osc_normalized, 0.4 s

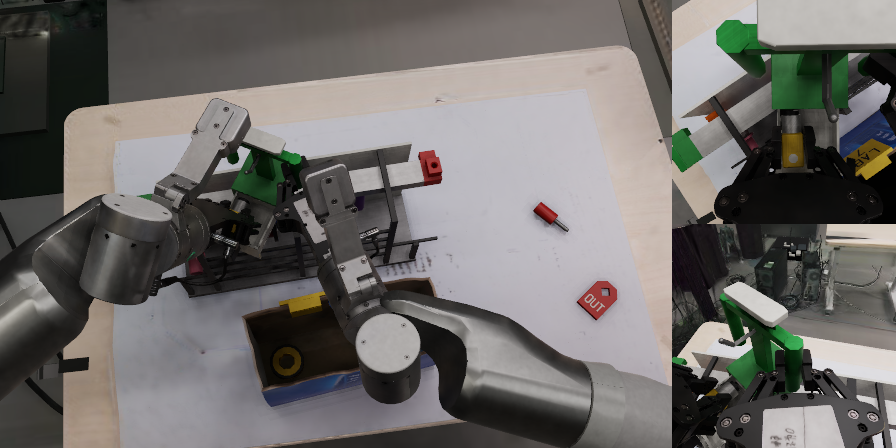R 520 -16 295, 93 26 -26, 27 -96 0, 14. L 499 66 249, 45 -27 -85, -50 -86 1, 19. Camera 175 -16 1030, 35 -5 -93, -13 -99 0

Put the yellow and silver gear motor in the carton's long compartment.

[0.000, 0.000, 0.000, 0.000, 0.000, 0.000, 1.00, -0.006, 0.006, 0.135, -0.004, -0.002, 0.001, 1.00]
